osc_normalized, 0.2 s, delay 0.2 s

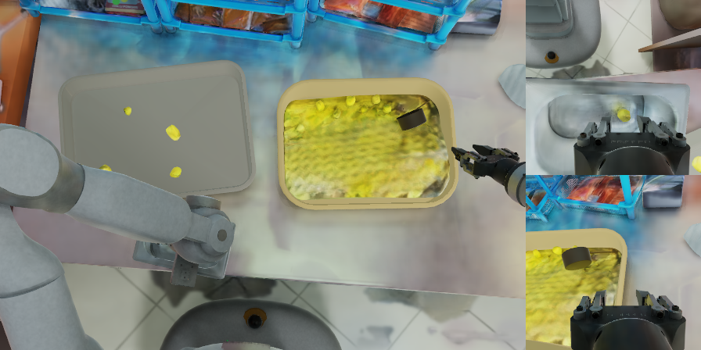R 492 -397 103, 50 31 -81, 23 -95 -22, 46. L 278 171 34, 4 27 -96, 8 96 28, 39. Camera 154 -21 1353, 20 1 -98, 7 -100 0

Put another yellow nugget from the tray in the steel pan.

[0.000, 0.000, 0.000, 0.000, 0.000, 0.000, 0.09, -0.007, -0.050, 0.245, 0.000, 0.000, 0.000, 0.22]
